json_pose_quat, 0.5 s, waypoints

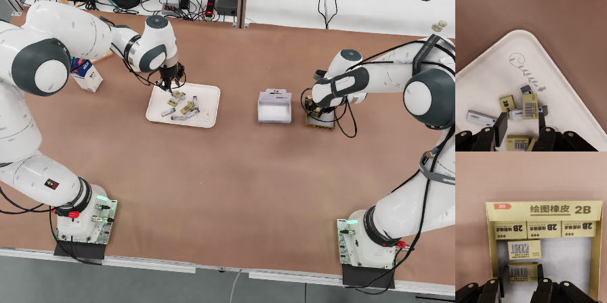R 481 -354 20, -3 1 -100, -8 -100 0, 38. L 512 269 89, 5 0 -100, 78 -62 4, 41. Camera -210 -8 1085, 41 2 -91, 9 -100 2
{"right": {"position": [0.481, -0.354, 0.020], "rotation": [0.002, -0.999, 0.039, 0.017], "gripper": 0.038}, "left": {"position": [0.512, 0.269, 0.089], "rotation": [0.011, 0.900, 0.435, 0.022], "gripper": 0.041}}

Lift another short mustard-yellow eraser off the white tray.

{"right": {"rotation": [0.001, -0.999, 0.039, 0.018], "gripper": 0.000}, "left": {"position": [0.517, 0.258, 0.051], "rotation": [0.017, 0.893, 0.449, 0.005]}}
